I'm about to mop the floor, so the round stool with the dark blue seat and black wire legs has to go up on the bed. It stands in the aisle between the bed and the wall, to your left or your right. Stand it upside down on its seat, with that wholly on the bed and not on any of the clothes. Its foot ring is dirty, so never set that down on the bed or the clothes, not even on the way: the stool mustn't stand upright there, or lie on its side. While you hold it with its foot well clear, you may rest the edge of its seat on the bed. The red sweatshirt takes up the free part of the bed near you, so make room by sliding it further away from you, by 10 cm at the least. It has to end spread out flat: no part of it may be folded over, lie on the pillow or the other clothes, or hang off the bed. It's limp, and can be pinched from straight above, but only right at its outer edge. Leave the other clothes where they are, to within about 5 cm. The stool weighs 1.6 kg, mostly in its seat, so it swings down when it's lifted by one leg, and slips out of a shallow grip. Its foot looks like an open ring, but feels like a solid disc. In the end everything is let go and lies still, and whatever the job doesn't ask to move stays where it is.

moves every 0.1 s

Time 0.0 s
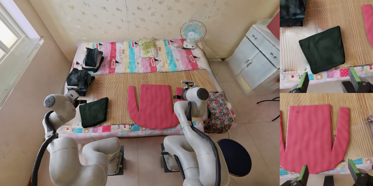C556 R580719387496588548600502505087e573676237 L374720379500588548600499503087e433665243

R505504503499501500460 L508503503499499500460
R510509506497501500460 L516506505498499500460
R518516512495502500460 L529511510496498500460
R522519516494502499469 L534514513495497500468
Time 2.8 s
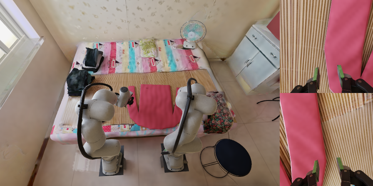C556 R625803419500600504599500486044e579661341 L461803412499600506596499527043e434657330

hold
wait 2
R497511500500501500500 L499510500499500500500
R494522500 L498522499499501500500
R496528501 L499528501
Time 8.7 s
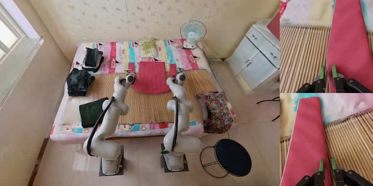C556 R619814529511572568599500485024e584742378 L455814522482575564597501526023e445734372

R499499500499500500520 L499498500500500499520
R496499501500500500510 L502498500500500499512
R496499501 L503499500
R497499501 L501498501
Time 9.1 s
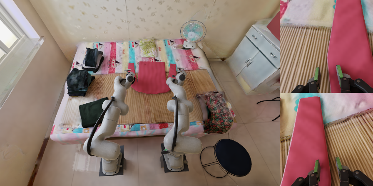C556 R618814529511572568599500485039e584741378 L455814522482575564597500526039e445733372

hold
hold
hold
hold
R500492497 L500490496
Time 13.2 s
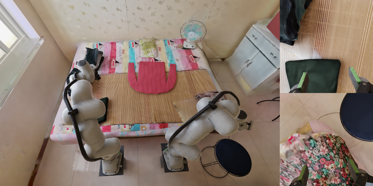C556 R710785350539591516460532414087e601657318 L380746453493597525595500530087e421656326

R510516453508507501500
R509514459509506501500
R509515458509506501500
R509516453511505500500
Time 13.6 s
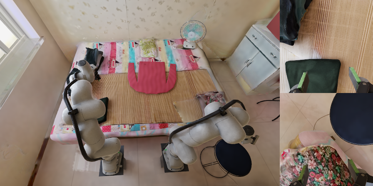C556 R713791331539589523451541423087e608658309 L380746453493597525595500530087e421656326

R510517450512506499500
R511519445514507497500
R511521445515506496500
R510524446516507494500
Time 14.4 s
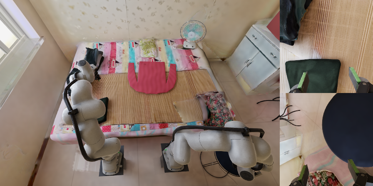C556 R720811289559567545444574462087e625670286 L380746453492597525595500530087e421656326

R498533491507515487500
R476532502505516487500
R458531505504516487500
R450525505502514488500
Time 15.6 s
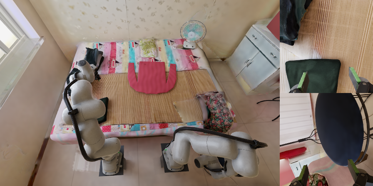C556 R691832293588541523460591490087e635685277 L380746453492597525595500530087e421656326

R502500499
hold
hold
hold
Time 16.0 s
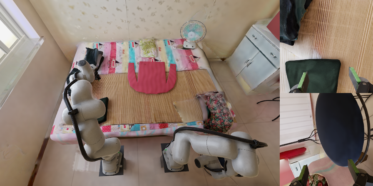C556 R691832293588541522460591490087e636686277 L380746453492597525595500530087e421656326

hold
hold
R496514498501501498500
R491528496501502496500
R490531496501502496500
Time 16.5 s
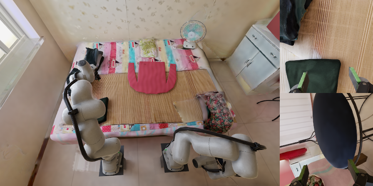C556 R689840292590539521462592492087e639693275 L380746453492597525595500530087e421656326

R495530498501501496500
R502527499500501496500e507537482
R502527500500501496500e505537481
R507523499502504491500
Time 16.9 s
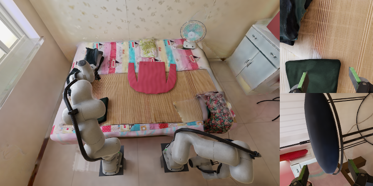C556 R689851292592533519468594493087e644710270 L380746453492597525595500530087e421656326

R516514497502505487500
R513508501501503491500
R511506503501503493500e496525486
R515497498501504491500e493519483
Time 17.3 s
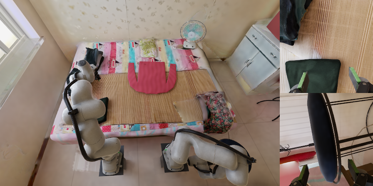C556 R695854292597520514480598497087e644723266 L380746453492597525595500530087e421656326

R517500497501504490500
R507504500501502494500
R507500502500502495500
R510496500500502495500e494509490
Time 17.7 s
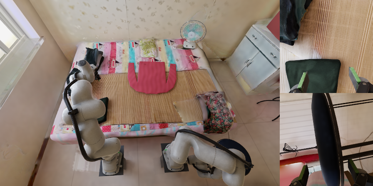C556 R699855292599511510489599499087e643730262 L380746453492597525595500530087e421656326

R508499499500503495500e492514486
R506501499501502495500
R506499498501502495500
R508498501500501495500
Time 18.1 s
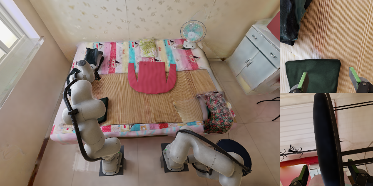C556 R702855292600504507496600500087e641735258 L380746453492597525595500530087e421656326

R505499502500501497500
R501500500500501499460e495506493
R500499499500500499460e494503490
R500498498500500499460
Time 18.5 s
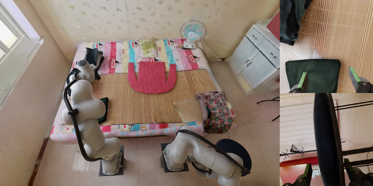C556 R703855292600502506498600500069e640737258 L380746453492597525595500530087e421656326

R499499498500500500460
R500499502500500500460
R500498501500500500460
R501496499500500498460
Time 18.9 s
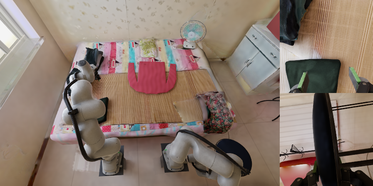C556 R703855292600502506498600500043e640737257 L380746453492597525595500530087e421656326

R499498499500500500460
R499498499500500500460
R499498500501500500460e496500494
Re496501495
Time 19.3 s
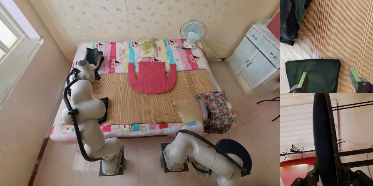C556 R703855292600502506498600500043e640737257 L380746453492597525595500530087e421656326

hold
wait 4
R500499500
R500496500
R503490499500500502490
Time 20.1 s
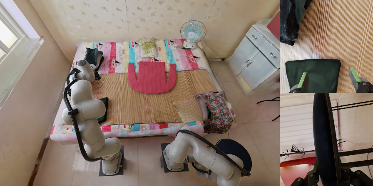C556 R703854292600502506498600500042e639735256 L380746453492597525595500530087e421656326

R506485498500499503490
R513477496499497506490
R516472495499496509490
R523467494499495512460
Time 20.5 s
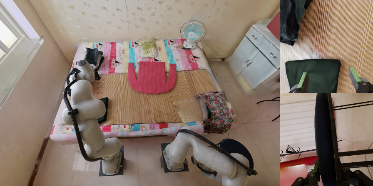C556 R708845291599512510488599499040e639720256 L380746453492597525595500530087e421656326

R528465494499495513460e488434504
R535466493498494512460e488443508
R537468492498494511490
R541474491498493510490
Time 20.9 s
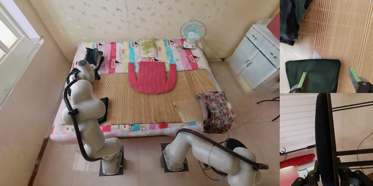C556 R720835288593533517468595495041e635699260 L380746453492597525595500530087e421656326

R545478492498493510490
R550480493498492510490
R550480493498492510490
R552479491497492509490
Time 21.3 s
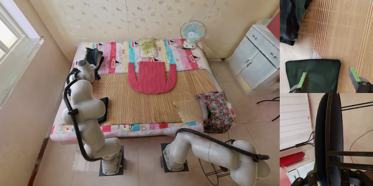C556 R737829286584549525453587487042e636693268 L380746453492597525595500530087e421656326

R552479492497492509490
R552476494497492508490e512506518
R547476494497493509490e511507517
R528461496496497511490
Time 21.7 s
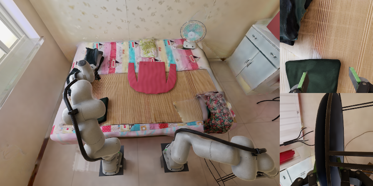C556 R754823286572562530442578478042e639694274 L380746453492597525595500530087e421656326

R514446497496500511490
R503438497496502508490
R504442497497502505460
R503454498498502504460
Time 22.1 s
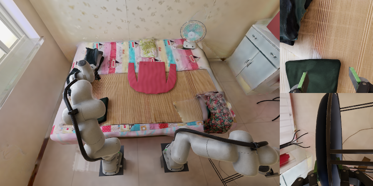C556 R755803286565572525432569476040e634683279 L380746453492597525595500530087e421656326

R503458498498502504460e486473521
R504451499498503503490e483470528
R504446500498503503490
R504442501498503503490
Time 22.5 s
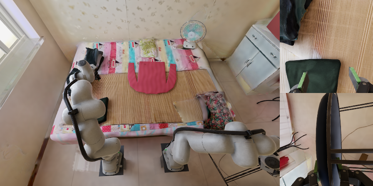C556 R754787287560577522427564477040e627673288 L380746453492597525595500530087e421656326

R503442499498503503490
R502437498497504503490
R503431501497504504490
R502428503498504505490
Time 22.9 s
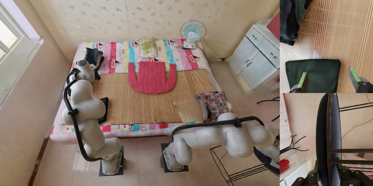C556 R753765288555582517421558479040e617663297 L380746453492597525595500530087e421656326

R502427504498504505490
R501428504497503507490
R501428506496501508490
R496432518496501510490
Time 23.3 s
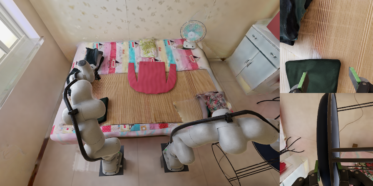C556 R750741292544589512413546480038e608657299 L380746453492597525595500530087e421656326

R492436527496500509490
R500500500500500500490
R500500500500500500490
R509496487499500496464
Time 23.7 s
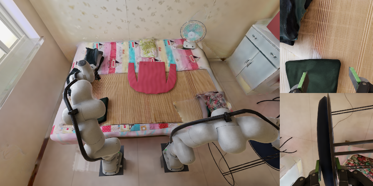C556 R746745295536592513410538480035e607657300 L380746453492597525595500530087e421656326

R513479494499499496464
R509484497500500497465
R505494497
R507489498499499497490
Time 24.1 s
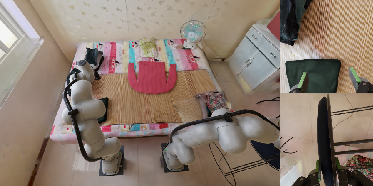C556 R747744294536592513410538480035e608657300 L380746453492597525595500530087e421656326

R508483499499499496490
R506484499500500497490
R506487499
R505490499
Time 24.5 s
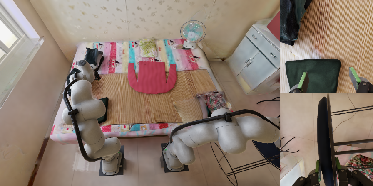C556 R748741294539591513411540480035e607657300 L380746453492597525595500530087e421656326

R502495499
hold
R501498500
R501498500
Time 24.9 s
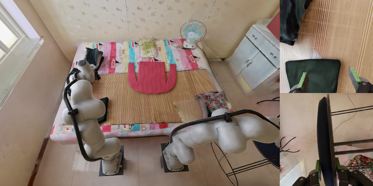C556 R748740294539591513411541479035e607657300 L380746453492597525595500530087e421656326

R501498500
hold
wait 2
R500492501
R499485502499500500490
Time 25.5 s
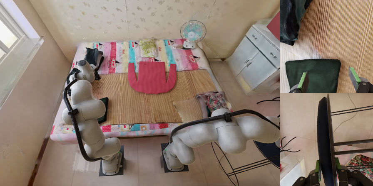C556 R749738294539591513411541479035e607657300 L380746453492597525595500530087e421656326

R498472505498500501490
R496466507497500502490
R494459513497501504490
R492456518497501504490
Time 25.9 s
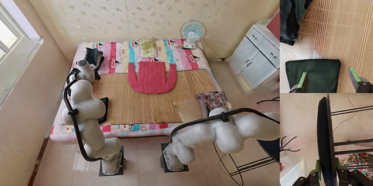C556 R747723298537592510410539478035e603655300 L380746453492597525595500530087e421656326

R488460528497501506490
R486466535498500507490
R483478541498500509490
R483484543498500508490
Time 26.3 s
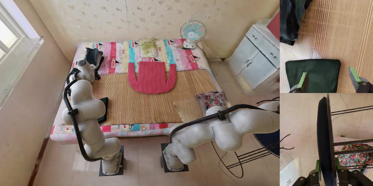C556 R740710314528596508407529476035e601654302 L380746453492597525595500530087e421656326

R484488537497501507490
R486489531497501506490
R489490520498501505490
R492492515498500504490
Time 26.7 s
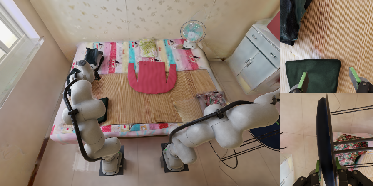C556 R733705327521598506405522476034e601654305 L380746453492597525595500530087e421656326

R497498506498500503490
hold
R502502497
R501501497
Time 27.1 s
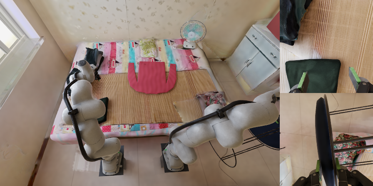C556 R733705328519598505405520476033e602655306 L380746453492597525595500530087e421656326

hold
hold
hold
hold
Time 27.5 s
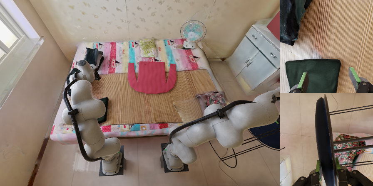C556 R733705327519598504405519476033e602655306 L380746453492597525595500530087e421656326

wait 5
R500502497
R500503494
R500509483
R500514475
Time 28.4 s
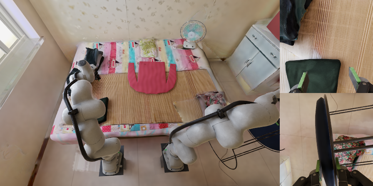C556 R733707323519598504405519476033e602655305 L380746453492597525595500530087e421656326

R498525463
R496533459
R495546453
R495553451
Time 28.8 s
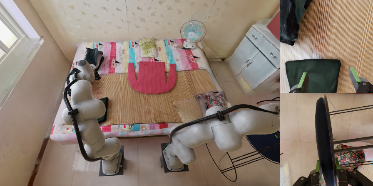C556 R733723305518598504405519476033e601654301 L380746453492597525595500530087e421656326

R493565453
R492572457
R491585467
R492592473
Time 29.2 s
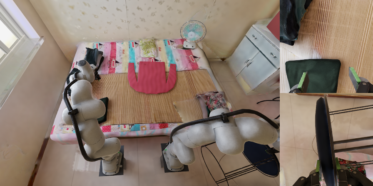C556 R730755287518598504405518476033e605656299 L380746453492597525595500530087e421656326

R491598484
R491598491
R491598498e542528509
R492597500e546535508
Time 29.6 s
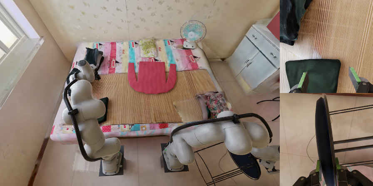C556 R726797284518598504405518476033e621666300 L380746453492597525595500530087e421656326

R494591500
R495585499
R496573496
R497566497
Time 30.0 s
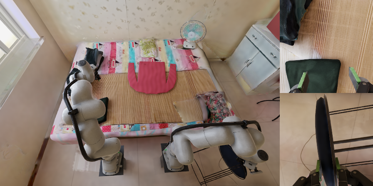C556 R725832284518598504405519476033e638685299 L380746453492597525595500530087e421656326

R498555499
R498548499
R498537498
R497530497
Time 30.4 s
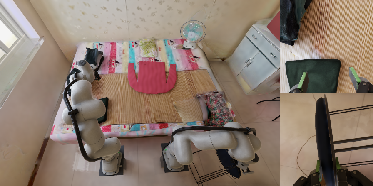C556 R725852284519598504405519476033e646700297 L380746453492597525595500530087e421656326

R505521500500500502490
R513517502500500505490
R519515504499501507490e509525526
R517517503498501507490e508528525
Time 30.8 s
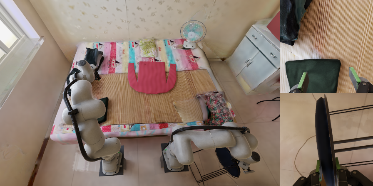C556 R731859286513599504404514476033e649710301 L380746453492597525595500530087e421656326

R513519501498500507490
R512519498498500507490
R510514495498501506490
R508511496498501505490
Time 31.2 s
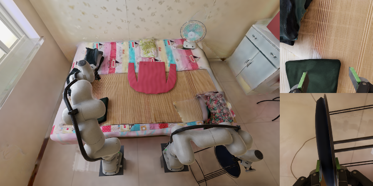C556 R738866287506600502403506475033e651722306 L380746453492597525595500530087e421656326

R502507499499501504490
R498505498500500504490
R496501495
R495500494
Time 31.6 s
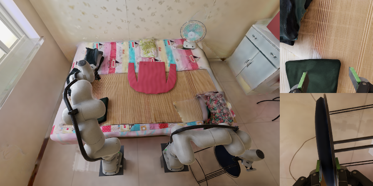C556 R739868288503600502403503475033e651726306 L380746453492597525595500530087e421656326

R494500495
R494500496
R494500497
R495499497
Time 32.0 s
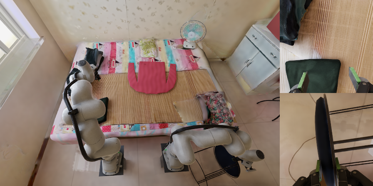C556 R738868287502600501403503475033e651726306 L380746453492597525595500530087e421656326

R497499499
hold
hold
hold
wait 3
